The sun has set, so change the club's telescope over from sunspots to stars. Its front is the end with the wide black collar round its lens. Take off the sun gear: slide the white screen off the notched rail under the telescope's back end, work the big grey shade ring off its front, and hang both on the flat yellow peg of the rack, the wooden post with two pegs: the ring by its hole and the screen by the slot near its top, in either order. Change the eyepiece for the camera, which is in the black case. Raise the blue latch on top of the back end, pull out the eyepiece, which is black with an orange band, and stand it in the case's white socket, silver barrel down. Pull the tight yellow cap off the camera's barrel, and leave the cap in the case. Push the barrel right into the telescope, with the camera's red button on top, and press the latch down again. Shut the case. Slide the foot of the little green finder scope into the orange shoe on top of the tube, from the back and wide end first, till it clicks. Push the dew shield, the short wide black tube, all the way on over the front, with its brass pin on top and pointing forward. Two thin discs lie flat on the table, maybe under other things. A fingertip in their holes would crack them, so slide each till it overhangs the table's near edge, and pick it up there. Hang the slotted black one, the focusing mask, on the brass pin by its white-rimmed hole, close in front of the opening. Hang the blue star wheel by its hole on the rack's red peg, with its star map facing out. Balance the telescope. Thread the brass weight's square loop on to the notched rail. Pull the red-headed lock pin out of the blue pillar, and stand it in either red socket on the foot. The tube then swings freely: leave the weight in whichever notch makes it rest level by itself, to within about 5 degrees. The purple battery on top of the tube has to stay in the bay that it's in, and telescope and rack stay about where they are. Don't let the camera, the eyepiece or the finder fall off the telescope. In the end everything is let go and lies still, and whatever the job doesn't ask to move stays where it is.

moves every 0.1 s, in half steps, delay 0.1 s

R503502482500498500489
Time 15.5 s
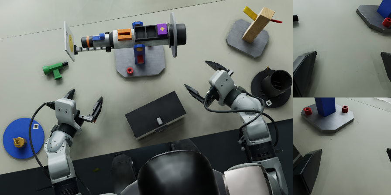C578 R530721309432535564568497574084e570701234 L455729298535535587594481471083e452705215

R507506465500494500489
R506502458500492500482
R507496465502494500487
R507496463502494500483
R508498459502492500489
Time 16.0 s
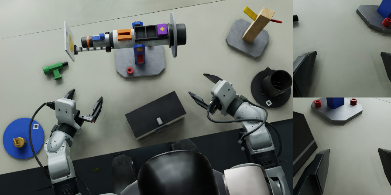C578 R532723300429536560565499576056e571699228 L455729298535535587594481471083e452705215

R508498455502492500485
R509498451502492500489
R505498452500492500484
R503498454500492500489
R500498457500492500484
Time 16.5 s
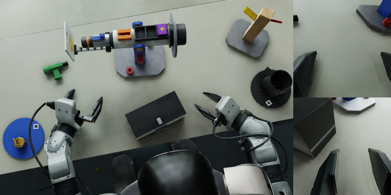C578 R533724289425537555560500580031e572695219 L455729298535535587594481471083e452705215

R500500457500494500488
R494498458502494500484
R490498455500494500489
R477498447500490502486
R467498439499486504490
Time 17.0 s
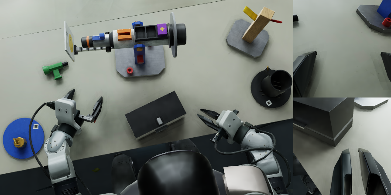C578 R532724279423537552556501583001e571692213 L455729298535535587594481471083e452705215

R426504439501480504500
R391510441501474506500
R388518457501474504500
R406524470500480502500
R444520482498488502500
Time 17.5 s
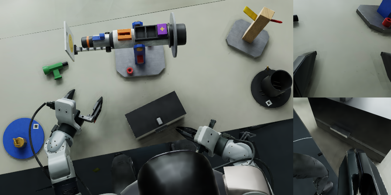C578 R514726270415534540542500591000e567694210 L455729298535535587594481471083e452705215

R474514485496494501500
R492506488
R495502493
R495500493
R495500493
R497500495
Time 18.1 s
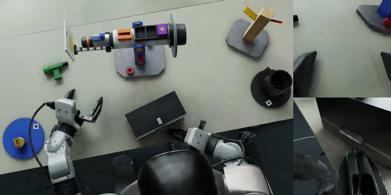C578 R511728269414534537540501592000e566696212 L455729298535535587594481471083e452705215

hold
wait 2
R489504502
R480508507
R476512510498502500500
R476514510
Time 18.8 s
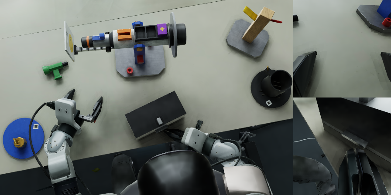C578 R508728270413533537540501592000e565697212 L455729298535535587594481471083e452705215

R483512505
R491506502
R498490502
R500478502
R496460509
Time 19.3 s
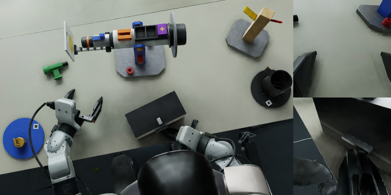C578 R506729270414535537541503591000e563699214 L455729298535535587594481471083e452705215

R493448515
R487440526
R486438534
R484444540
R484452544
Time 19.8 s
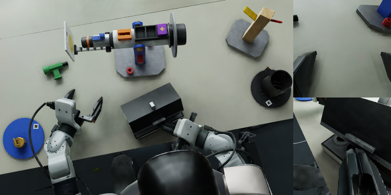C578 R503717275413534537539501592000e563701219 L455729298535535587594481471083e452705215

R482466543
R484478540
R488486534
R494492521
R495498517
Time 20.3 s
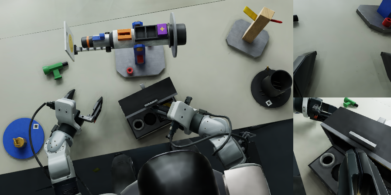C578 R499711284414534537540501592000e559706230 L455729298535535587594481471083e452705215

R492500519
R492498521
R492498519
R494498519
R494498519
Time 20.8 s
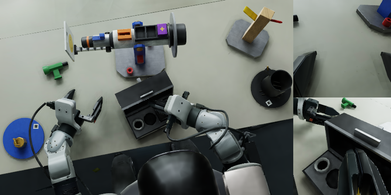C578 R498711287414535537540502592000e558707234 L455729298535535587594481471083e452705215

R494498519
R495498513
R498498510
R499498506
R499496506
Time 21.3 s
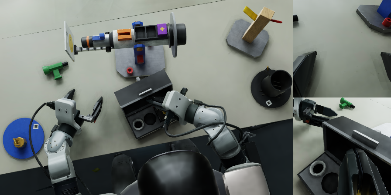C578 R497712289414535537540502592000e557707236 L455729298535535587594481471083e452705215

R499494506
R499494506
R501496504
hold
hold
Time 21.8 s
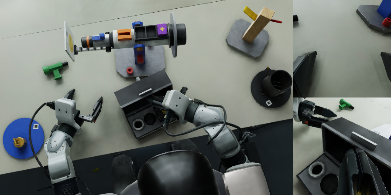C578 R497711289414535537541502591000e557707236 L455729298535535587594481471083e452705215

hold
hold
R509496496 L497486504502496502490
R520492492 L494470509502492502490
R535486484 L492460511504490503483
R544480480 L490458512503488505487
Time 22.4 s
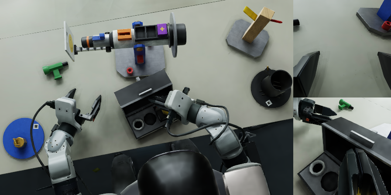C578 R500710288414535537541503591000e558707234 L455725299532535588595482473069e452705215

R584478508505512507500 L487446516505484507485
R618478534507522516500 L486434520505482507491
R642478557510542512500 L487432518505482507486
R649476562509558506500 L487440514503484507490
R632478553508558501500 L488448512503484507485
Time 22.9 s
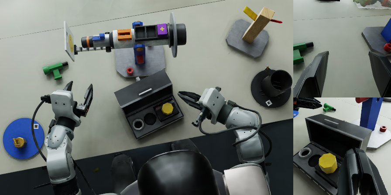C578 R520707293420528552555504583000e562704227 L452714302520533592598487483049e452705218

R616482544504552499500 L488452512503484507489
R589488533502542498500 L488448512503484507485
R573492526500534498500 L488446510502484509489
R542494514502520498500 L494432513504480511494
R522498504500508498500 L499422516506478511500
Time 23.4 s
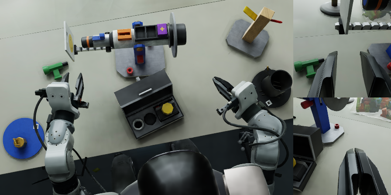C578 R541703301442526577580502560000e561704224 L450700307505530595600494497027e451705227

R508500499e511494494 L504432513506482511500
R504502499 L501452506502484509500
R502502498 L500478502497490506500
L500494500e494492513
L498504500e489496496
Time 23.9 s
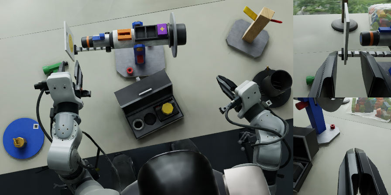C578 R542703301443526578581502559000e562704224 L450688309493526596600501507027e453704240

L502504502
L504500503
hold
hold
hold
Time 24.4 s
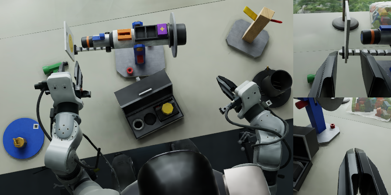C578 R542703301443526578581502559000e562703224 L450689309493527596600501507027e452703239

hold
L499504518
L495508536
L494508546
L494508544502498500500
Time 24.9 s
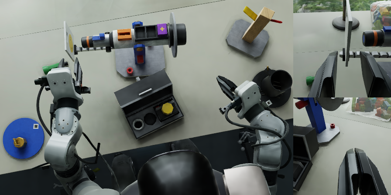C578 R542703301443526578581501559000e563703224 L450690313493528596600500507027e451702240

L495506529
L496502520
L498498510
L497496504e490494498
L498494500502498502474e490494498
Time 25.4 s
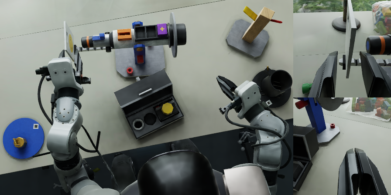C578 R542703301443526578581501559000e563703224 L449691318493528596600501508027e450702241

L500496500500500500474
L502498500500500498487
hold
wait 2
L486498499
L476498498
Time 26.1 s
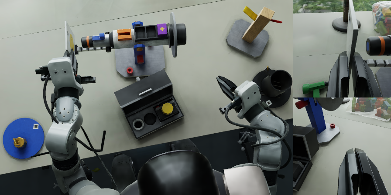C578 R542703301443526578581501559000e563703224 L449691318492528596600501508004e449701240

L472498499
L480498498
L482498499
L482498499
L480498498
